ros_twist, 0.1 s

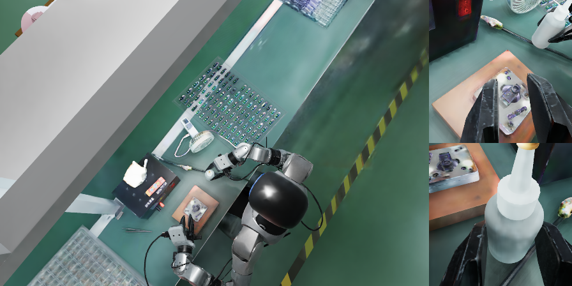R 233 10 63, 35 83 -44, 92 -39 -1, 32. L 203 187 121, 52 -74 -43, -70 -66 29, 19. Camera 115 142 1213, 15 -21 -97, -81 -59 0

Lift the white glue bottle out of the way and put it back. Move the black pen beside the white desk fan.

right_twist: {linear: {x: -0.004, y: -0.017, z: -0.003}, angular: {x: 0.00, y: 0.00, z: 0.00}}
right_gripper: {position: 0.022}
left_twist: {linear: {x: -0.004, y: -0.002, z: -0.003}, angular: {x: 0.00, y: 0.00, z: 0.00}}
left_gripper: {position: 0.020}
